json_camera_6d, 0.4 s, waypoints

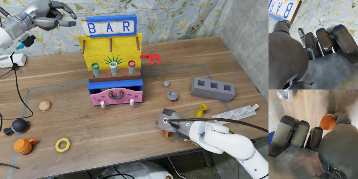R 157 169 811, 29 16 94, 75 58 -33, 36, tips -55 -137 236, -55 -187 237, -22 -139 139, -2 -145 133, 13 -153 127. L -212 -244 612, 85 20 48, -13 -81 57, 22, tips -51 154 216, -51 186 217, -21 150 135, -3 156 125, 14 163 110. Camera 793, 0 -58 -82
{"right": {"position": [0.157, 0.169, 0.811], "rotation": [0.597, -0.801, -0.043, 0.749, 0.576, -0.329], "gripper": 0.036, "thumb": [-0.055, -0.137, 0.236], "index": [-0.055, -0.187, 0.237], "middle": [-0.022, -0.139, 0.139], "ring": [-0.002, -0.145, 0.133], "little": [0.013, -0.153, 0.127]}, "left": {"position": [-0.212, -0.244, 0.612], "rotation": [-0.503, 0.551, 0.666, -0.135, -0.811, 0.569], "gripper": 0.022, "thumb": [-0.051, 0.154, 0.216], "index": [-0.051, 0.186, 0.217], "middle": [-0.021, 0.150, 0.135], "ring": [-0.003, 0.156, 0.125], "little": [0.014, 0.163, 0.110]}}

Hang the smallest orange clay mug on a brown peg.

{"right": {"position": [0.157, 0.169, 0.811], "rotation": [0.598, -0.800, -0.042, 0.748, 0.577, -0.329], "gripper": 0.000, "thumb": [-0.055, -0.137, 0.236], "index": [-0.055, -0.187, 0.237], "middle": [-0.022, -0.139, 0.139], "ring": [-0.002, -0.145, 0.134], "little": [0.013, -0.153, 0.127]}, "left": {"position": [-0.212, -0.244, 0.612], "rotation": [-0.503, 0.552, 0.665, -0.137, -0.811, 0.568], "gripper": 0.028, "thumb": [-0.051, 0.155, 0.216], "index": [-0.051, 0.185, 0.216], "middle": [-0.021, 0.150, 0.135], "ring": [-0.003, 0.156, 0.126], "little": [0.014, 0.163, 0.110]}}
